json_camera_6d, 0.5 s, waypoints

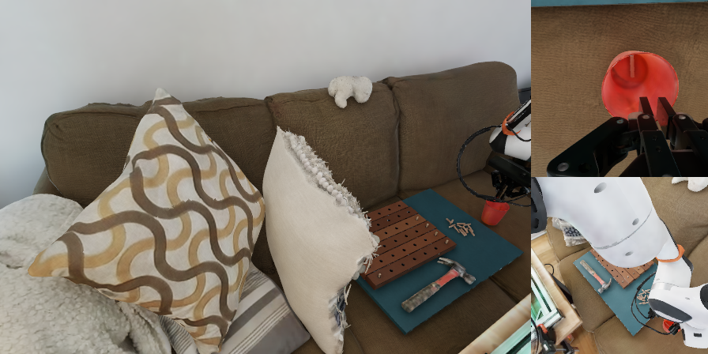R 868 76 1231, -4 78 63, -47 -57 68, 13. Camera 880, 5 -80 -60
{"arm": {"position": [0.868, 0.076, 1.231], "rotation": [-0.882, 0.266, -0.389, -0.469, -0.569, 0.675], "gripper": 0.013}}

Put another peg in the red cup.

{"arm": {"position": [0.766, 0.069, 1.194], "rotation": [-0.465, 0.521, -0.716, -0.884, -0.317, 0.344], "gripper": 0.013}}
